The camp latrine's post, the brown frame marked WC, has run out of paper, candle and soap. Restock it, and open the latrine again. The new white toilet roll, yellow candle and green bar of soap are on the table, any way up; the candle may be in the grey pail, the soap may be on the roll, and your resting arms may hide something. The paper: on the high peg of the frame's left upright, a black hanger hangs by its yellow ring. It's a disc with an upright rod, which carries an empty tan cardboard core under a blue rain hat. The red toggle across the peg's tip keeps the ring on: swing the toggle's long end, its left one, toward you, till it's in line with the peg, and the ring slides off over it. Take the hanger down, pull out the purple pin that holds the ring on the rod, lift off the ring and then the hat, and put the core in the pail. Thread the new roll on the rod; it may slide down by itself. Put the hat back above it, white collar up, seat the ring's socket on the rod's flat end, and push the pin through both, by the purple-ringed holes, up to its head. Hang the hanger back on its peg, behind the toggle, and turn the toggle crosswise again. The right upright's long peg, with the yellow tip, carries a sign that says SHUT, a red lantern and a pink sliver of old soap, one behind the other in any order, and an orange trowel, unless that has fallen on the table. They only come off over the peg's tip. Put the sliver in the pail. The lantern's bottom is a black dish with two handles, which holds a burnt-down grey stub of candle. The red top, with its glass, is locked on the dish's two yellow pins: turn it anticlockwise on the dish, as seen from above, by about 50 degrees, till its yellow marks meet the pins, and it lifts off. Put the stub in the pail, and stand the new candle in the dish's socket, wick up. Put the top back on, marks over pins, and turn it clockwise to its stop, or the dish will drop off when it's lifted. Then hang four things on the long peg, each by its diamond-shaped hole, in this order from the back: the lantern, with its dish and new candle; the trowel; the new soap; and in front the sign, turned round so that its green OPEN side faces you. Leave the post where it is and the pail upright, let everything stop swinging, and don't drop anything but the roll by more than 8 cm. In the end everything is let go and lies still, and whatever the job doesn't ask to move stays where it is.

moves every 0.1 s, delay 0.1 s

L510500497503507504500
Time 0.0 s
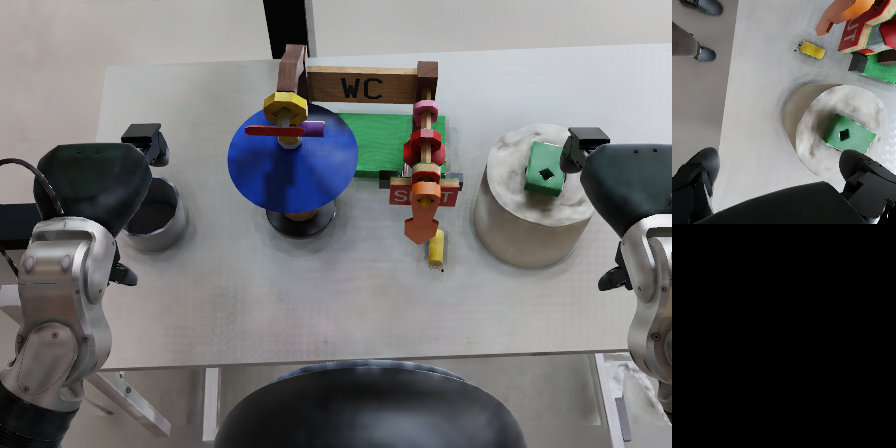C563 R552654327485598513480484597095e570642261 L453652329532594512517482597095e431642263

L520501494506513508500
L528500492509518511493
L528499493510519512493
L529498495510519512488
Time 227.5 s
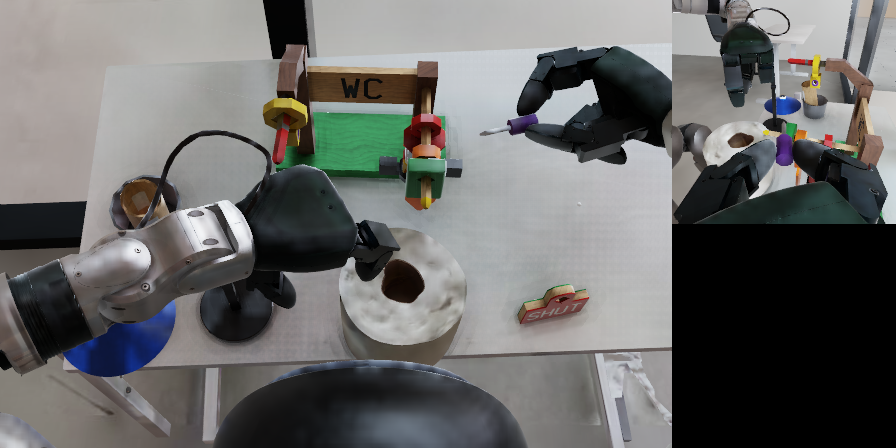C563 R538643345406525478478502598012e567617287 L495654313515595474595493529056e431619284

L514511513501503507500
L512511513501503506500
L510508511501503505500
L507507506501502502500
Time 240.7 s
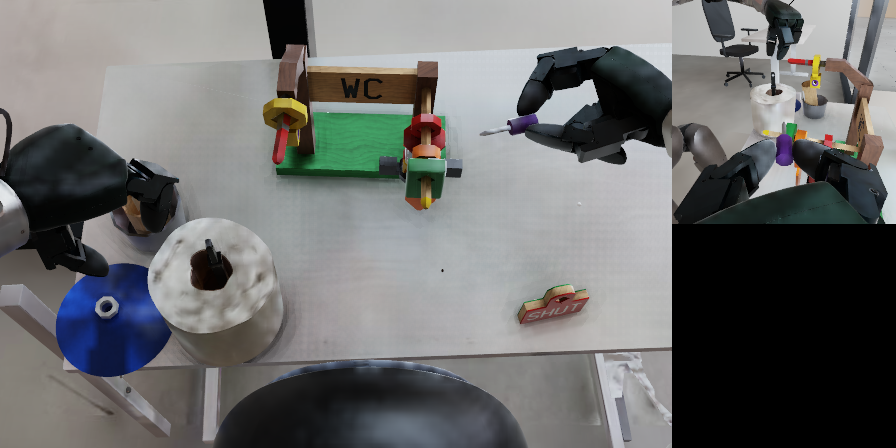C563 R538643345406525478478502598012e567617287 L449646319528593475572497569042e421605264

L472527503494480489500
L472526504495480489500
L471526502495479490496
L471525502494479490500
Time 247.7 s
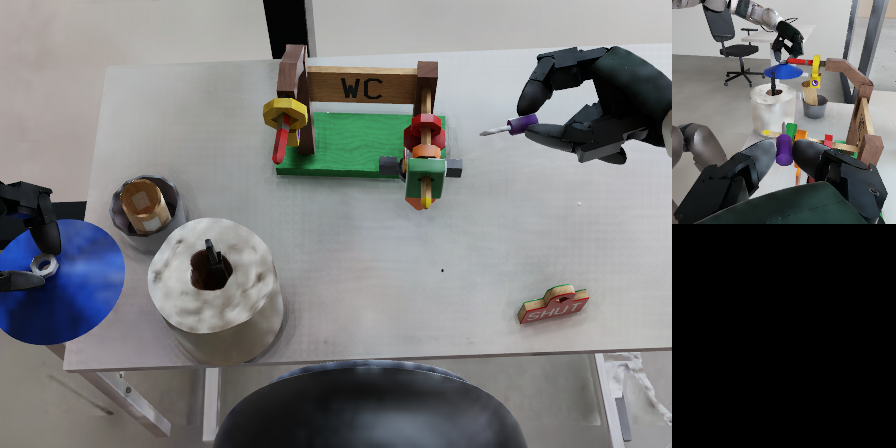C563 R538643345406525478478502598012e567617287 L429654319565573477530504595021e421610265

L535457506501508498490
L544460504501509498490
L548473501501508498490
L547486499501507498490
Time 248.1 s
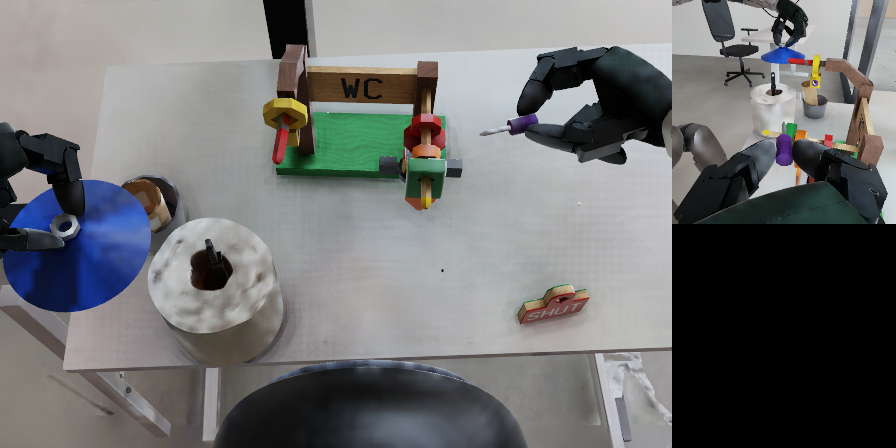C563 R538643345406525478478502598012e567617287 L440640321562572471540503592021e421604263

L532494499501504499490
L531497500501505500490
L534500501501506500490
L529500501502505499490
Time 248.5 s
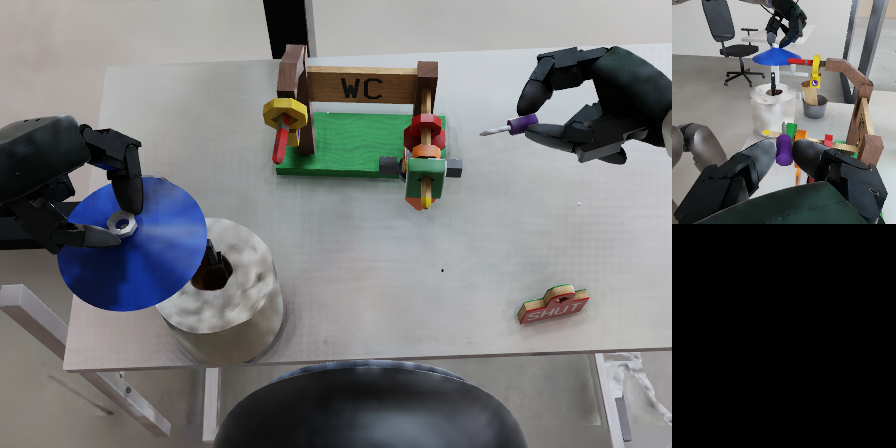C563 R538643345406525478478502598012e567617287 L452639320562571466545503589021e421603264

L528500503502506500490
L526499506502507500490
L525499507502507501490
L517499504502505501490
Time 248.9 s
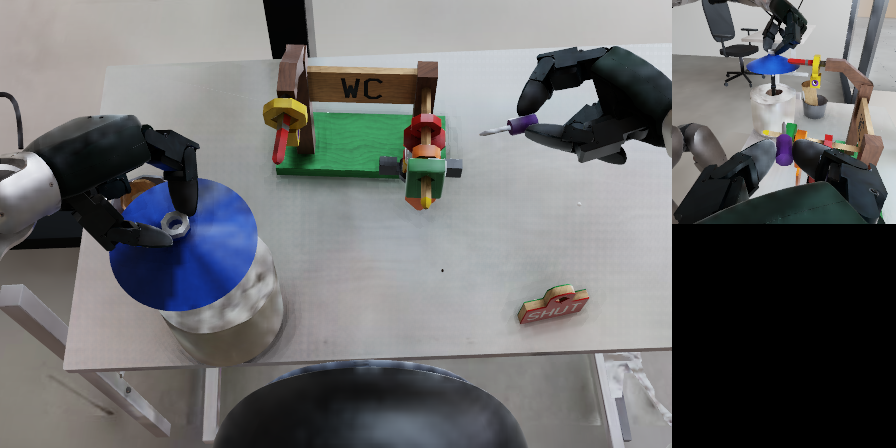C563 R538643345406525478478502598012e567617287 L463640321559571461552503585021e422606268

L509503503502503500490e501510506
L505506502e500510503
L504505502503502499490
L503499503504502500490
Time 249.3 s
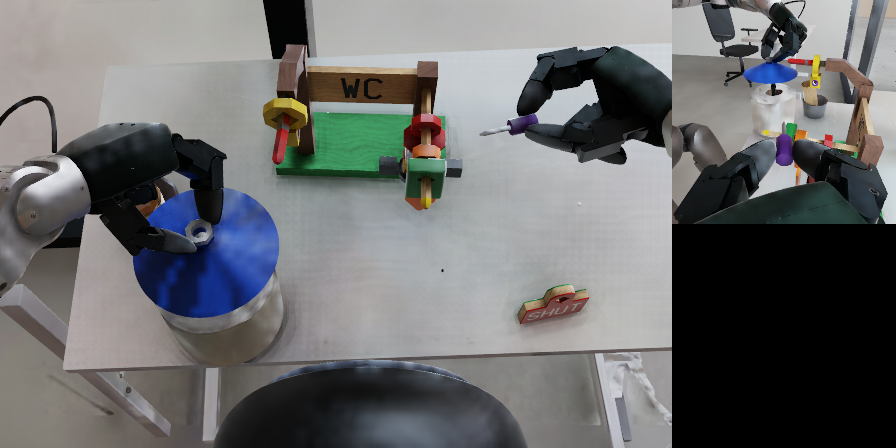C563 R538643345406525478478502598012e567617287 L466643321557571459556504583021e423609270

L503501503
L502503503
L502505502
L501506501
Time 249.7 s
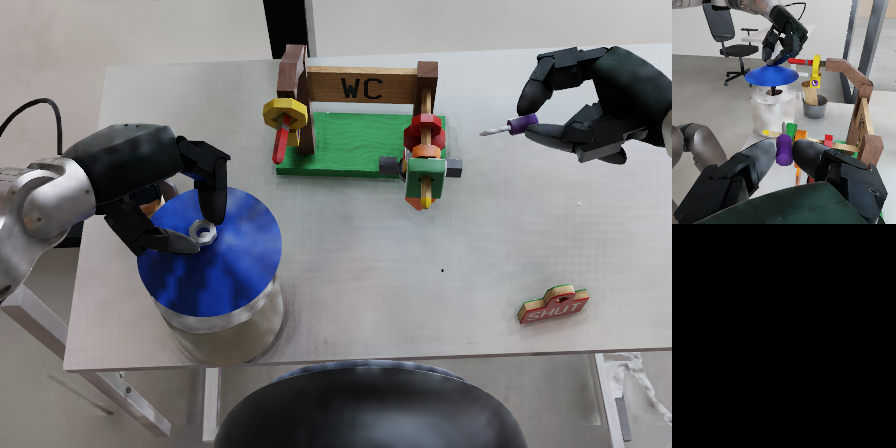C563 R538643345406525478478502598012e567617287 L466645321557572459556502583021e423610271

L502503501
L502500501
L502498501
L502498501
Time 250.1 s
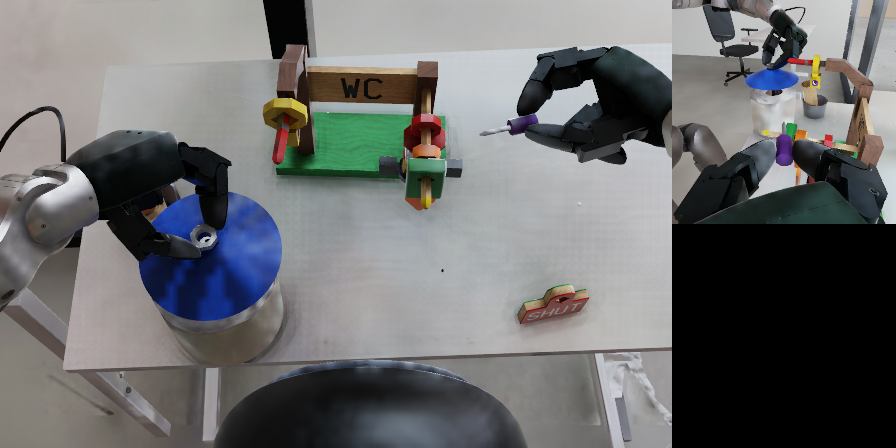C563 R538643345406525478478502598012e567617287 L466647321557572459556502583021e423611271

L502498501
L502497501
L501497501
L501498501
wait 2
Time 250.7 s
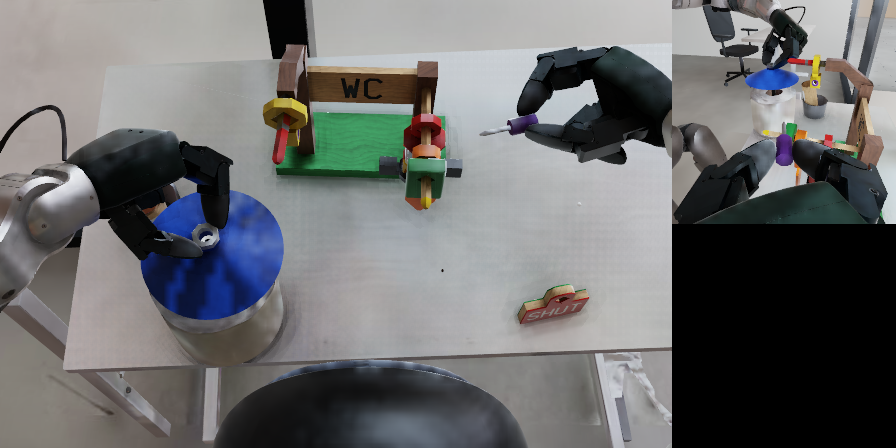C563 R538643345406525478478502598012e567617287 L467647321557572460557501582021e423611271

hold
L499502501
L498504502
L499506502
L499507501
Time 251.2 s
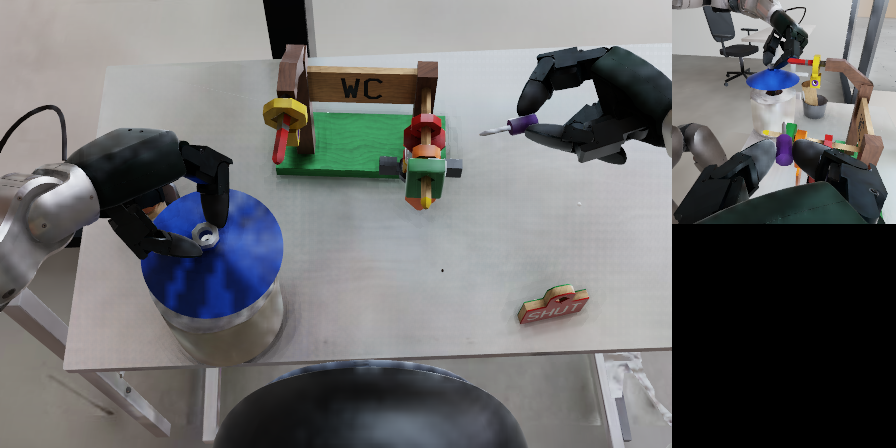C563 R538643345406525478478502598012e567617287 L466647322557572460557501582021e423611271

L499508499
L499508499
L500511499
L500513500
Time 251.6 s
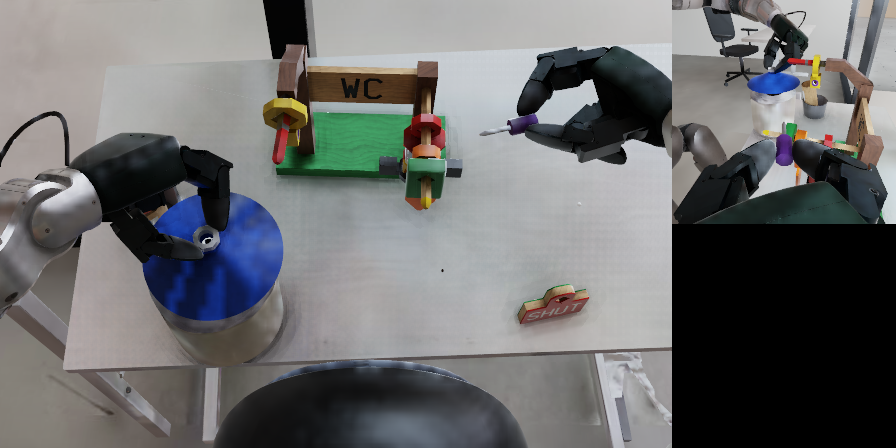C563 R538643345406525478478502598012e567617287 L466649322557572460557500582021e423612271

L500511500
L499509500
L499509499
L499510499
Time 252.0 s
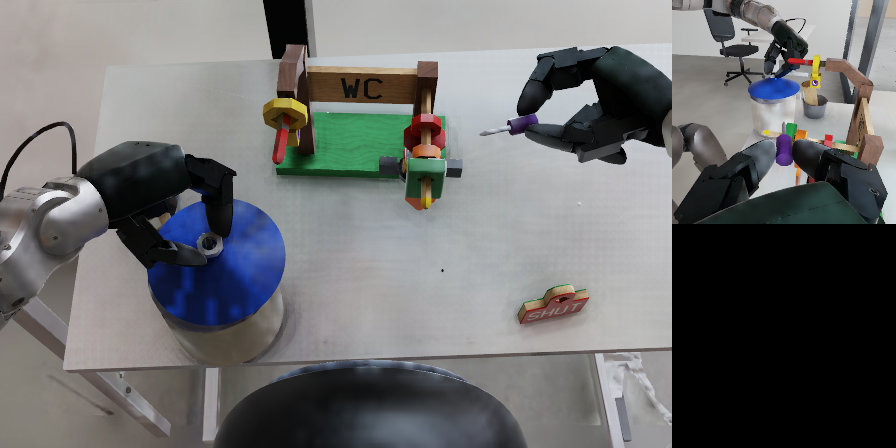C563 R538643345406525478478502598012e567617287 L466653322557572460557501582021e423614272

L500508499
L500508499
L500508499
L500506499
